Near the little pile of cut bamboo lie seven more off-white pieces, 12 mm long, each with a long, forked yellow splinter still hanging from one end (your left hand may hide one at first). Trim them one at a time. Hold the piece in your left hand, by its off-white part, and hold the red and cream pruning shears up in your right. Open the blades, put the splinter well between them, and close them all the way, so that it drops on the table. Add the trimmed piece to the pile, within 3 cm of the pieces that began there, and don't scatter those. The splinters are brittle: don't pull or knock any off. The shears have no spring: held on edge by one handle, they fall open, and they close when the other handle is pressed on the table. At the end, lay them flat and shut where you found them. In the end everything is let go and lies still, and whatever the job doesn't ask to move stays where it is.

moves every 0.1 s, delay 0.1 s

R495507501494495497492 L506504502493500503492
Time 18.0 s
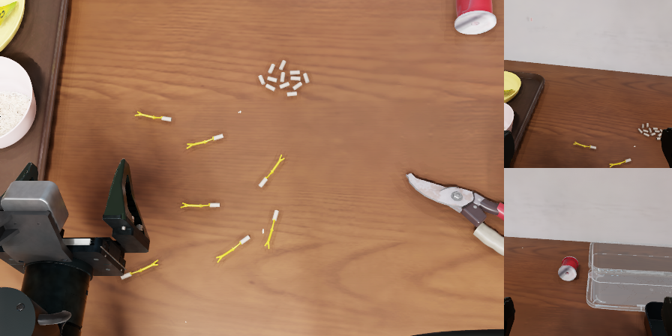C568 R565674315494507600600501506091 L445669323507509599598483495090

R491513503489490494492 L512508505486501507492
R486517504485486492488 L516509507481501510488
R481509503487482491491 L514499508483499512492
R479506502489480491488 L513497509485499512488
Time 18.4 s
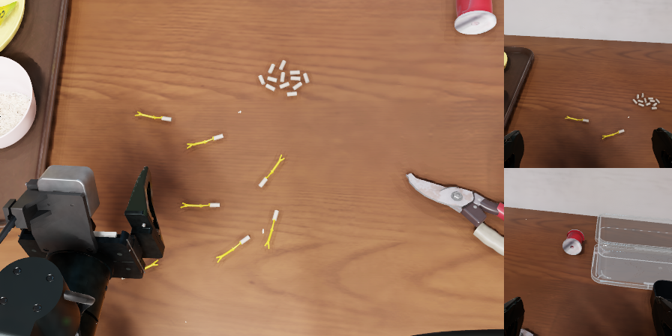C568 R563683316486527595599499515075 L453677324511531594599490492076

R479506501490479491492 L512498510485499512491
R479507500490478491488 L513498510484500511488
R480507500490478491492 L515498511484501510492
R481506500491478492488 L517497512485502508488
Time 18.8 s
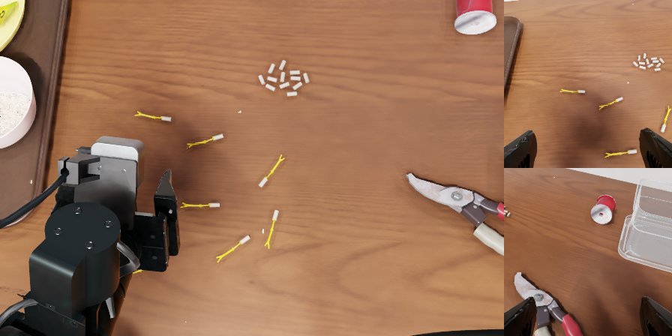C568 R558690316471546584594497534060 L458683325507554584599503489060

R482506500492477492492 L519497513485503507492
R483506499493477493488 L521498513485504506488
R484507498494476493492 L523498514485505505491
R485506498494476494488 L525499514485506504488
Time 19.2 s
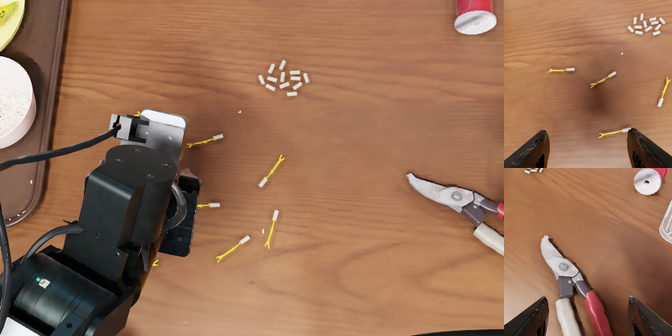C568 R554698314458562567585500553045 L463688327503573568598513483044

R485507499494476494491 L527500513484507503492
R486505500495476495488 L529500513483508502488
R487504500496476496492 L529501513483509502492
R490497504500482498500 L530503514483510501493
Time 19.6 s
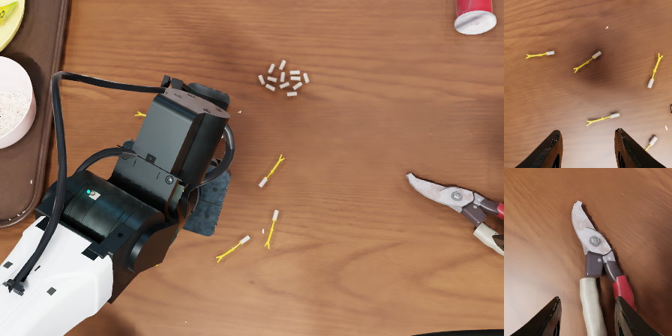C568 R551705311449574545572507569029 L470692329499587549595515474028

R493492506504488499500 L531504513483511501500
R494489507506492501500 L530506512482512500500
R495490506505495501500 L529507511483512499500
R495490506504496502500 L523504510488509498500
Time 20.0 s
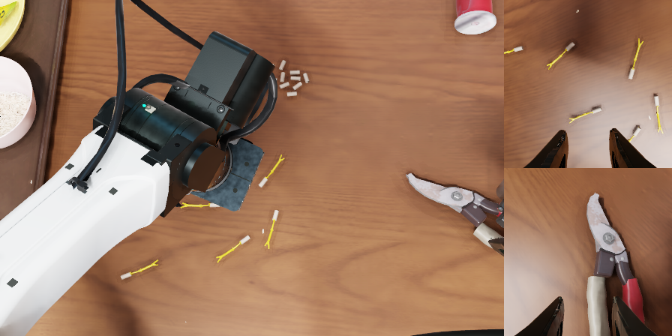C568 R550706311447574541566506575029 L476696330498596528591513462025

R496490506504497502500 L520505508490508497500
R496492505503497502500 L516505507490508498500
R497495503 L515506507490507498500
R498497502 L514506507492507498500
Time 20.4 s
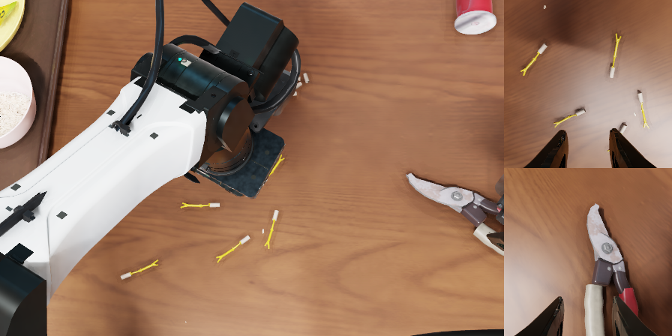C568 R549703313445572542564504577029 L480700330498599515588509454025

R499499500 L511504507492507497500
L509504506491506497500
L507505506491506497500
L506506506490506497500
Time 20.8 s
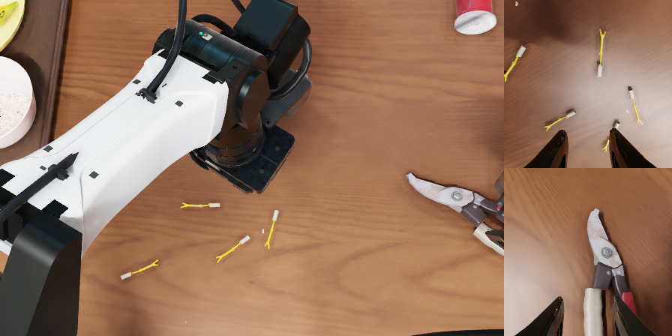C568 R549703313445572542564504577029 L482702330498600505585504448025

L506504506494505497500
L506501507497503497500
L505498506500502497500
L504498507
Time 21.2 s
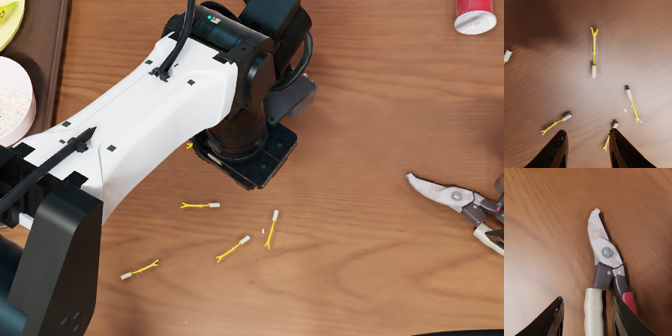C568 R549703313445572542564504577029 L482704330498600499583501445025

L503498506
L503498505
L503498505
L502499503
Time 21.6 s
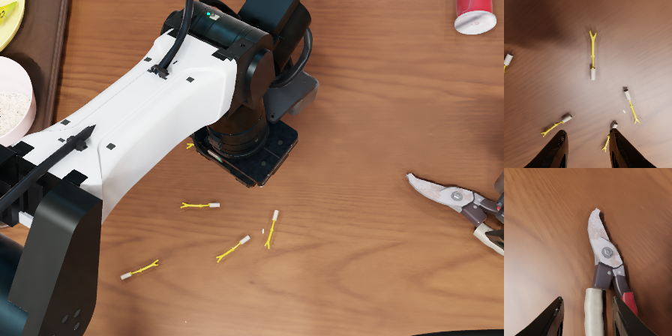C568 R549703313445572542564504577029 L483703331500600499583500444025

hold
hold
hold
R501505503501500499500 L502504503
R501510507503500499500 L504508505501499500500
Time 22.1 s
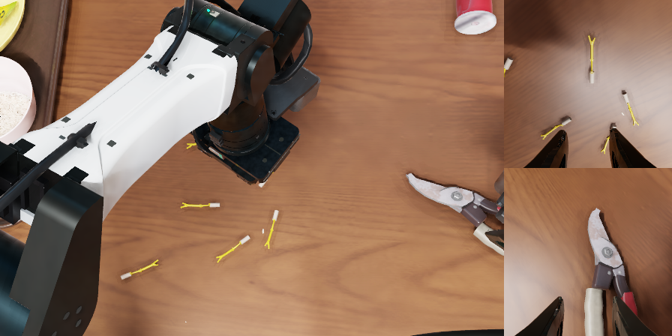C568 R549703314445572542563504577029 L484703331500600499583499444025

R501516508504500499500 L505515505502499499500
R501522503501500499500 L506518506503499499500
R501522495 L503516500
R501521494498500499500 L500519493499499501500
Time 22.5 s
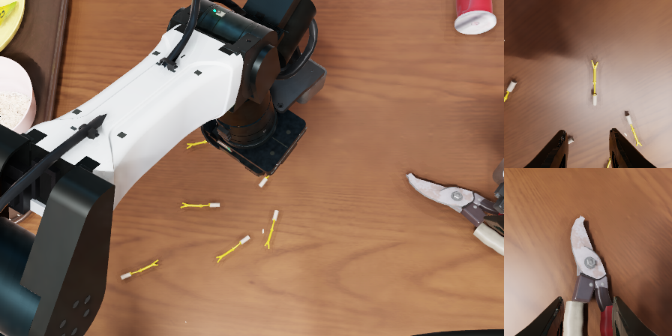C568 R549706318445570546563499577029 L486706335503600503583500444025

R501519495500499499500 L498520491
R501519494 L498519490499498501500
R501518492499499499500 L498518490
R501514492 L498514490
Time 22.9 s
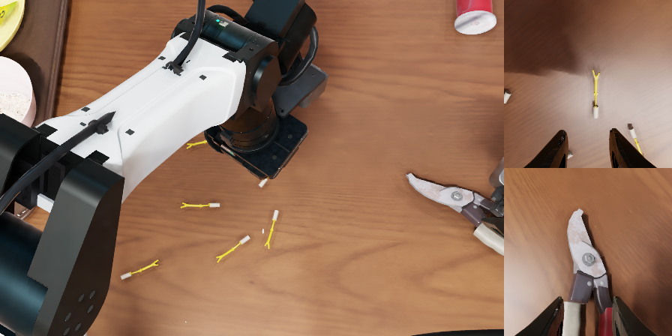C568 R549709319445569547562497578029 L486710336503600505583500445025

R501514492500500500500 L497515490
R501515493 L497516491499498501500
R500517491500500500500 L497517490
R500515491 L497515489499499501500
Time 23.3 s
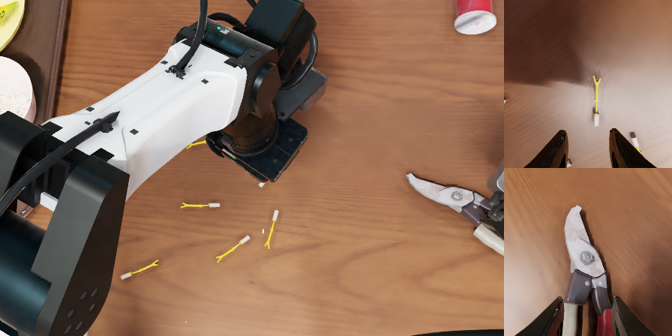C568 R549711320445568549562494578029 L486712336504600506584500445025

R500511490 L497512490
R501509491 L497510490
R501507492 L498508491
R501507492 L498508491
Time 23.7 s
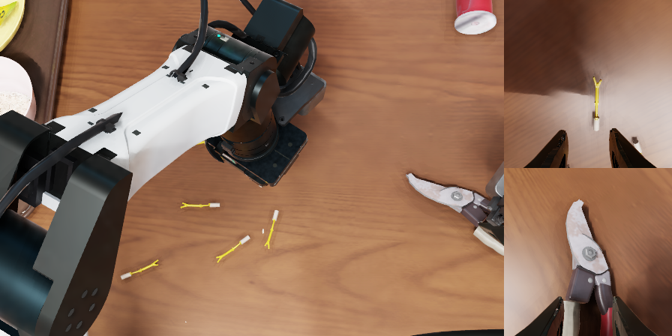C568 R549713319445568549562494578029 L486713336504600506584500445025

R500507493 L498507491
R500505494 L498507491
R500503497 L498505493
R500501498 L500503496
